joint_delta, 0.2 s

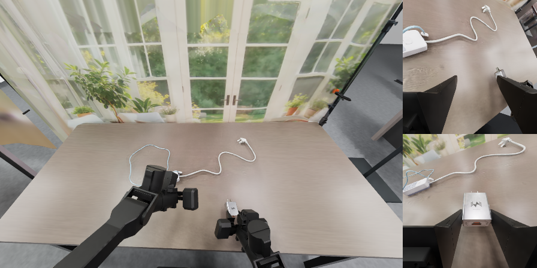R joints 16 83 12 42 -1 18, 321 -123 46, 83 27 -49, 14 -95 -28, 39. L joints -15 85 52 -14 24 -18, 355 53 124, 49 -55 -68, -25 -83 49, 65. Camera 92 -4 693, 72 2 -70, 4 -100 1

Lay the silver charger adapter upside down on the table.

R501541516512532416487 L516532548447498597499
